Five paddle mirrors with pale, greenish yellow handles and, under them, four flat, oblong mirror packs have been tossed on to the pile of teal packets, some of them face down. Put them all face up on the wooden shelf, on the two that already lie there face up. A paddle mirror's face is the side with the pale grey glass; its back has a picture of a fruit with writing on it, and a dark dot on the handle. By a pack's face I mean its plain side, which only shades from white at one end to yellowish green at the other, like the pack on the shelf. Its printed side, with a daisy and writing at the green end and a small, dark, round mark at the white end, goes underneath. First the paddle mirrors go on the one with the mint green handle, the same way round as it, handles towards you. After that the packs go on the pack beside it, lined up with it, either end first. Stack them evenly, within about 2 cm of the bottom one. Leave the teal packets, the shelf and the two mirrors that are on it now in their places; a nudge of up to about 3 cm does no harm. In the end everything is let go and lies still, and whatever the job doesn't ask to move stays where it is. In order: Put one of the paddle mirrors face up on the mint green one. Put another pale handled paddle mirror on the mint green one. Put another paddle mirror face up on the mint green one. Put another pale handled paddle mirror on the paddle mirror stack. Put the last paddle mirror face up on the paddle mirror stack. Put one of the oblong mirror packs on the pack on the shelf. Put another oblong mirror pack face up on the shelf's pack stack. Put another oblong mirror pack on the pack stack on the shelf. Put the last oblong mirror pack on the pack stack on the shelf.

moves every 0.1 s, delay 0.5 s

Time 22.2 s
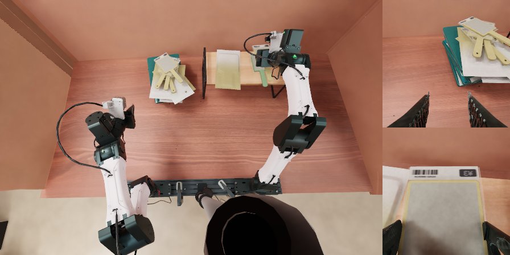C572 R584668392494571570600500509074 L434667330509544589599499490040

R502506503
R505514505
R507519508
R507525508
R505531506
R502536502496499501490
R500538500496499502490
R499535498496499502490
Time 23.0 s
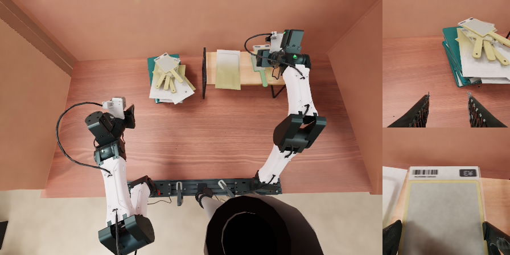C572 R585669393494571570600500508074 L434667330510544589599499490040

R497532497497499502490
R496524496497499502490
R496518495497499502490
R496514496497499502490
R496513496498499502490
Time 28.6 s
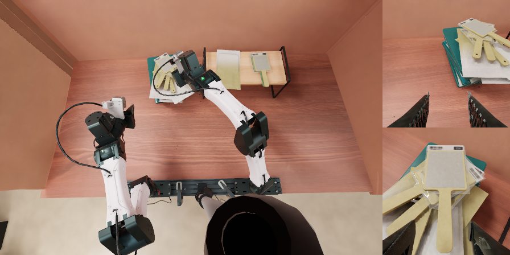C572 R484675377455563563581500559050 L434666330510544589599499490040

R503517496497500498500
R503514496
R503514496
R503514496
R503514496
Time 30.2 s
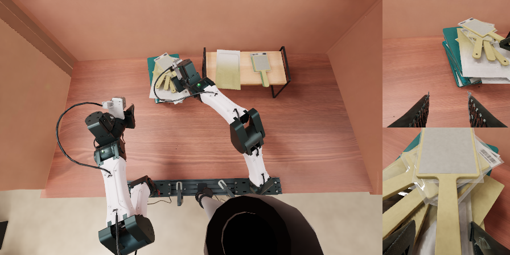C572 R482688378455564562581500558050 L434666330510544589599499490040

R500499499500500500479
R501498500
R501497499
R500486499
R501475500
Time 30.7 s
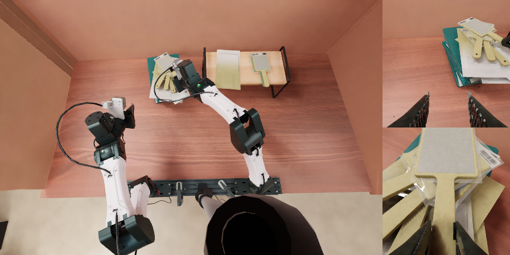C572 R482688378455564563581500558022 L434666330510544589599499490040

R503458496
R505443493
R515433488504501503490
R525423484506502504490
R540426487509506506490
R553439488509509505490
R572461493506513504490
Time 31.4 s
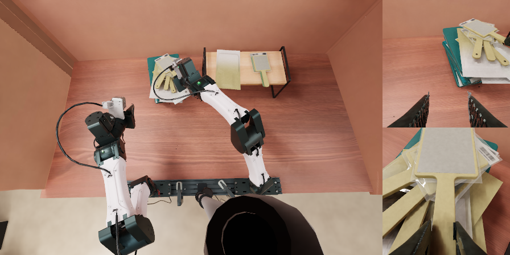C572 R483686376457568559581500558022 L434666330510544589599499490040

R582475496504516502490
R590479495504518502490
R592475493505518502490
R594472492506518502490
R594472491507518502490
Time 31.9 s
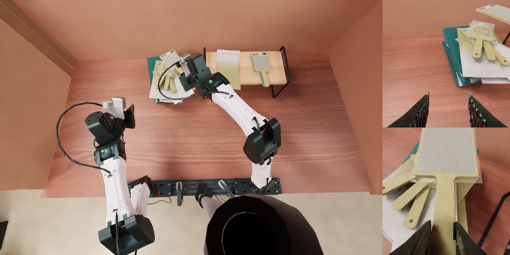C572 R495671368459568561584500555022 L434666330510544589599499490040

R589475491506516501490
R583479491506515501490
R571481491505511500490
R561483490504509500490
R542483492504505500490
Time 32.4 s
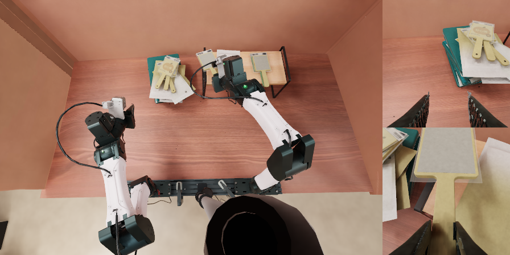C572 R532669365476569568595500533022 L434666330510544589599499490040

R529484493504502500490
R514485495504499500490
R506486496504498500490
R502486496504498500490
R502486496504498500490
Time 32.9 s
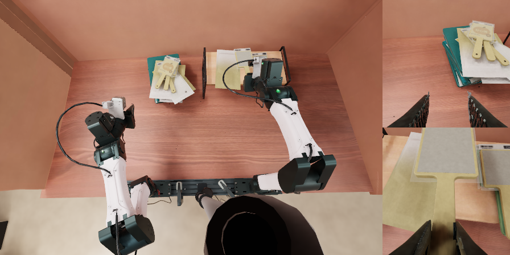C572 R565667363493568573600500509022 L434666330510544589599499490040

R502485496505498500490
R502485496505498500490
R502486498504499500490
R501491500
R501496502
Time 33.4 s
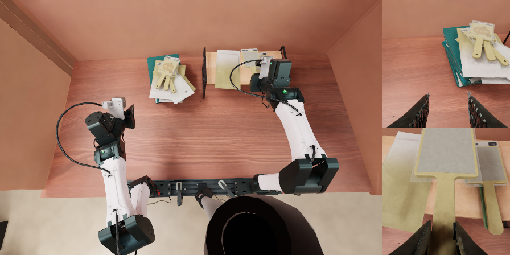C572 R570667363494568573600500507022 L434666330510544589599499490040

R501497502
R501497502
R500497502
R500497502
R500497501
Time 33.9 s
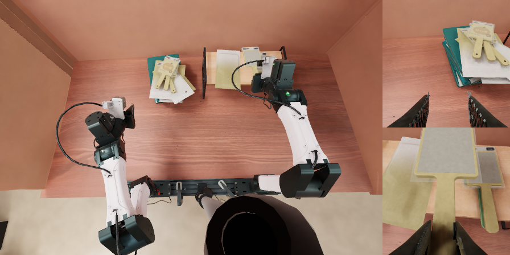C572 R570664361493566575600500509022 L434666330510544589599499490040

R500498501
R500497501
R500498501
R500498501
R500498501
R500498501
R500498501
R500498501
R500498501
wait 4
R507505503 L505502509498502500509
R513510506500500499490 L510505517496504500509
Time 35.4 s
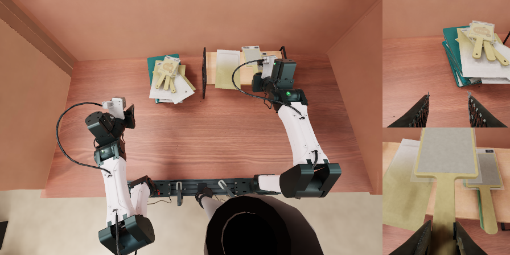C572 R570663361493565575600500509022 L434666330510544589599499490040

R525519513500499499490 L520510535493507501505
R533532516 L530506550493511503500
R536545517496496500490 L536503563493513504500
R533550516495495501490 L538505568492513505500
R521550509495494501490 L538507568492513505500
R510550503494495501490 L537509563491512506500
R500546498494495502490 L529506549494510505500
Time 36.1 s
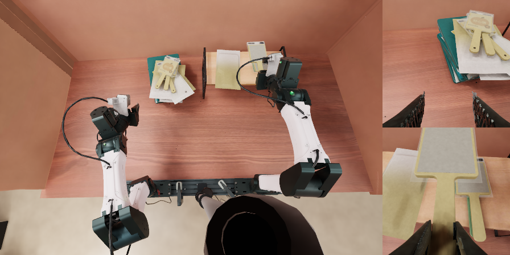C572 R576662365495561579600499507022 L438672335514551585599497485048

R497544495494496502490 L523501538497508504500
R497538494493497502490 L514497523499505503500
R497533493493498502490 L510495514501504502500
R497528493494499502490 L508495508501503502500
R498526493494499502490 L508495507501503501500
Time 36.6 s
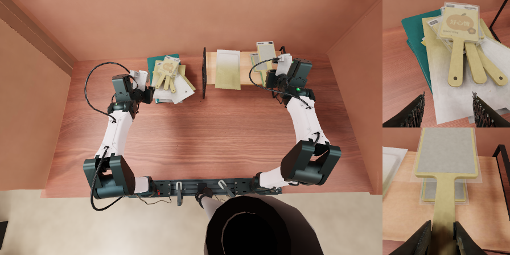C572 R589672372495560580600497508022 L452679360526564572595497468049

R498526493494499502490 L508495507
R498525493494499502490 L508496506
R498522494495499502490 L506498504
R499514497496499501490 L504499502
R500506499498499501531 L502500501
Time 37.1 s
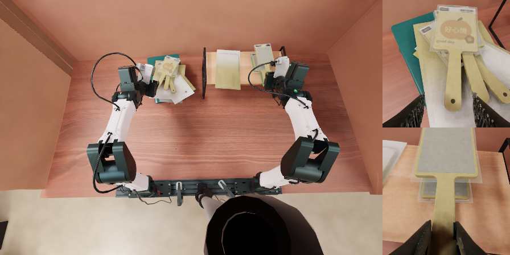C572 R589675373494560580600497510022 L455680366527566570593499464049

R500501500500500500530
R500492497500500500523
R500485493
R497471484501500500500
R495453478505500500500
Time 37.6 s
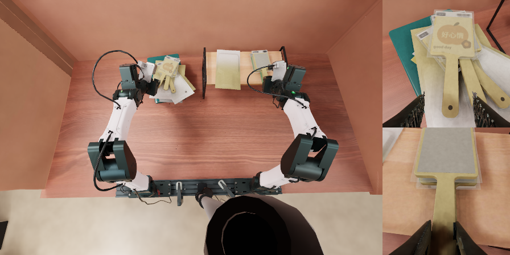C572 R589682371492564577599499511025 L456679368528566570593500463049

R484444465512498499500
R474449454516497500500
R463468442515497501500
R456481439514496503500
R456487443513497504500
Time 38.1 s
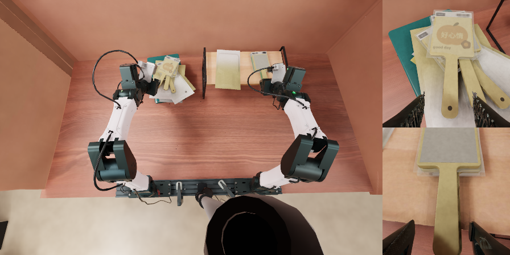C572 R588681366491568573599501511051 L457679368528566570593500462049

R463488449512498504500
R476491465508501503500
R488494479505502502500
R496497492502503501500
R500499496501503501500
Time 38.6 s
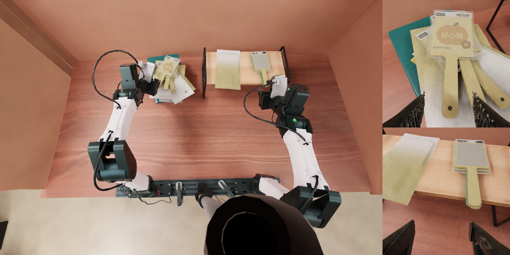C572 R577668346487552584599498516051 L457679368528566570593500462049

R500497498501503501500
R500497498501503501500
R500496498502503501500
R499496498
R500497498
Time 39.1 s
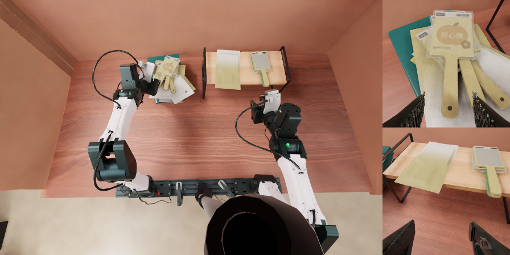C572 R568666334483544588598499520051 L457679368529566570593500462049

hold
hold
hold
hold
hold
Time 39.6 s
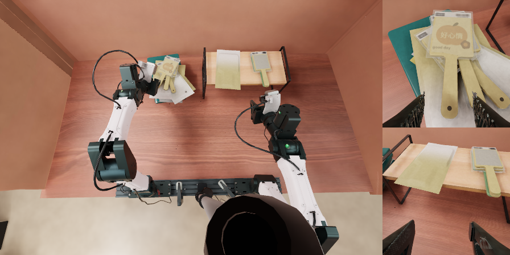C572 R568665334484543589598500518051 L457679368529566570593500462049

L502503502
L504507504500501501500
L506515507499502501500
L506519509500502502500
L504520507
L501519503
L499518499
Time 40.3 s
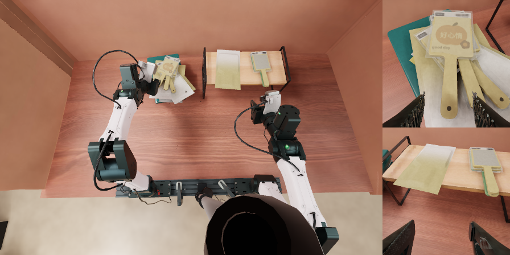C572 R568665334485543589599500517051 L457679368529566569592499462049

L498522495
L498522493497499501500
L498519493497499501500
L498516493497499501500
L498515494497499501500
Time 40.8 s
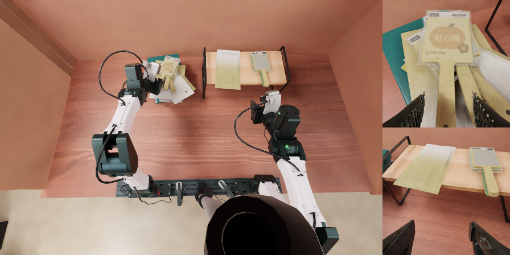C572 R568665334485543589599500517051 L460683372530565570591501460049

L498515494497499501500
L498515494497499501500
L498512495497499501500
L498507497
L498503499
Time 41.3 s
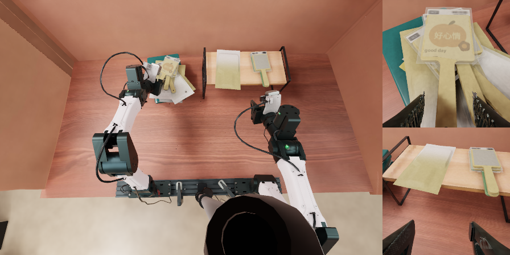C572 R568665334485543589599500517051 L460685372530564570591501459049

L499502499
hold
hold
hold
hold
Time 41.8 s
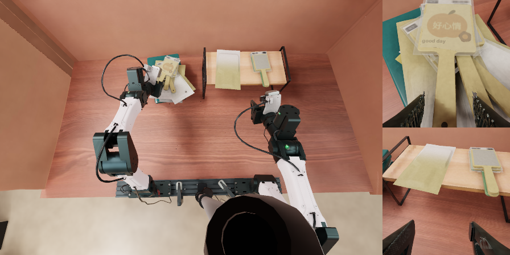C572 R568665334485543589599500517051 L459688371530566569592500460049

R496499501500500502540 L500501500500501500460
R493499502500500505540 L500500500500501500460
R480497506501500516519 L500500499500501500474
R469497510501500526500 L500499500500500500479
R454499513497499538500 L500488500500500500479
R446503515493498547500 L500477500500500500479
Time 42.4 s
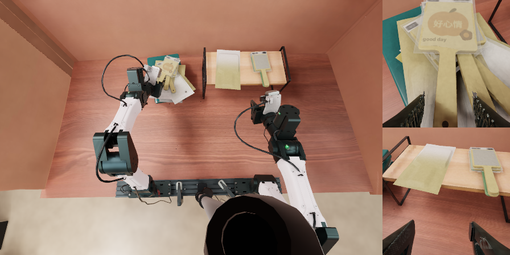C572 R568665334485543589599500517062 L459688371529567569592501460038

R438502516488496556500 L499458495
R434503516483493561500 L499442491
R431503516476490563500 L502432482505499499490
R431505516472487563500 L506423478509498497490
R435501516470485558500 L516427478512493489490
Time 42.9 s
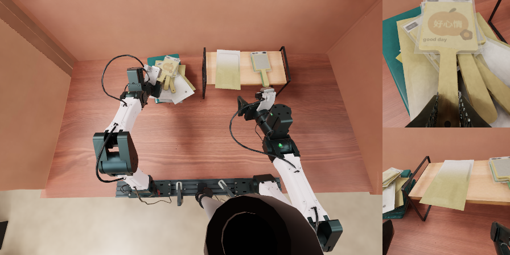C572 R556661337472531591595522522091 L459688370529567568592501460022

R439493516471484554500 L525436478513489480490
R451487513475486544500 L535456472509483466490
R460487511478487536500 L541475465502480455490
R475490507484491524500 L546482461495480443490
R485492506490494515500 L548480459492481435490
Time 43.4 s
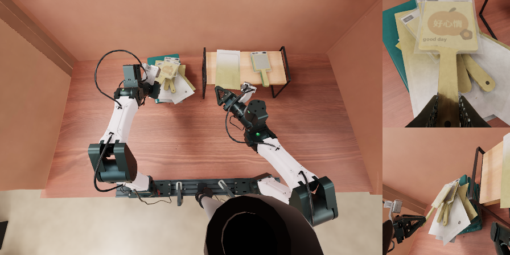C572 R529661345444514582553582522091 L460678362530572563592497460022

R492492504494497508500 L547478459488485430490
R494491505498498505500 L546479458485489427490
R495492505499498503500 L541483462481493431490
R495493505 L537486465479497435490
R496495504 L526486475481498446490
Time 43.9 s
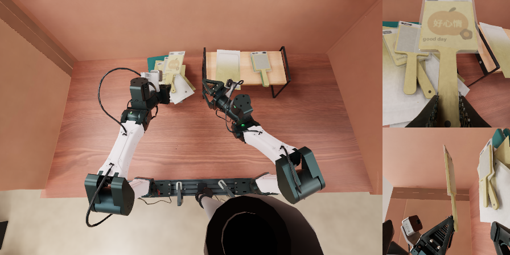C572 R513660348429503570507600502091 L477666351542547578589461476022

R498499502 L517487481483499456490
L506487490489498471490
L501488495493498482490
L497488499497498490490
L497487499500498494490
